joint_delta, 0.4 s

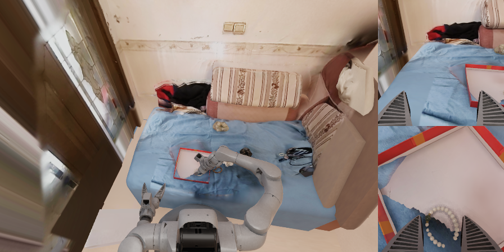R joints 24 -44 -88 -104 98 -60 -23, 511 -28 30, 24 28 -93, 77 -64 0, 69. L joints 128 -2 -9 -164 -6 17 -6, 335 257 177, 93 0 -38, -1 -100 -1, 119. Camera -119 15 1273, 66 2 -75, 1 -100 -2

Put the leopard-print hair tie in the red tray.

R538469509479468465579501
